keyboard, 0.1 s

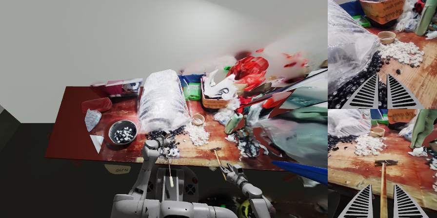R 480 1245 457, -15 64 75, 98 0 20, 50. L 97 1212 677, 54 61 58, 74 0 -68, 18. Camera 1326, 2 78 62, 100 -2 0

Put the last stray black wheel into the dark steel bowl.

R> z2 L> d15 f11 s6 k1 e1 j1 z13
